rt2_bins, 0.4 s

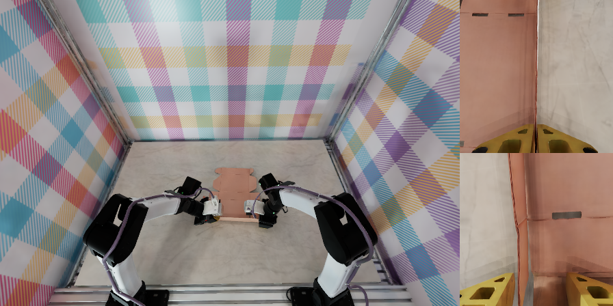R 281 -137 19, -2 26 -97, 99 -10 -5, 35. L 285 50 37, -3 -71 -71, -100 6 -2, 1. Camera -56 -8 860, 64 0 -77, -1 -100 -1

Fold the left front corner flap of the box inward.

0 144 134 129 136 128 128 157 128 128 128 128 128 128 255
